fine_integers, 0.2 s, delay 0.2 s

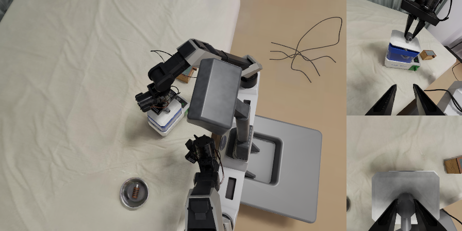R 322 -68 207, 1 0 -100, -43 -90 -1, 26. L 165 42 214, 38 -54 -75, -43 -82 37, 30. Camera 207 206 1051, 7 -28 -96, -97 -26 0
32195,-6825,20708,-30599,6980,-193,2582,16518,4225,21368,25091,-4530,6852,2981

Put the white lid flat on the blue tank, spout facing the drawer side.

32221,-6690,19465,-30680,6910,-222,1464,16518,4220,21375,25087,-4533,6852,2968
